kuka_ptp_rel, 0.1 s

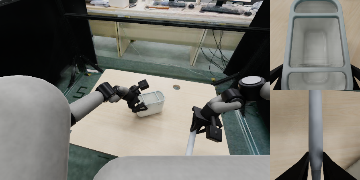R joints -45 72 -67 -111 -37 -45 -47, 327 -181 127, -18 30 -94, 27 93 24, 21. L joints -19 39 -40 -104 9 28 -42, 507 25 91, 18 -68 -71, -96 -27 0, 89. Torso joints 543. Base. Camera 64 62 642, 69 0 -72, 0 -100 -1

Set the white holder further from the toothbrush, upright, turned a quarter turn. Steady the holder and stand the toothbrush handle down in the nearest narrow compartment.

R: GRIP(15.0)
L: PTP_REL {A1 0.01, A2 -0.36, A3 -0.03, A4 0.41, A5 -0.25, A6 -0.07, A7 0.00}
L: GRIP(89.9)
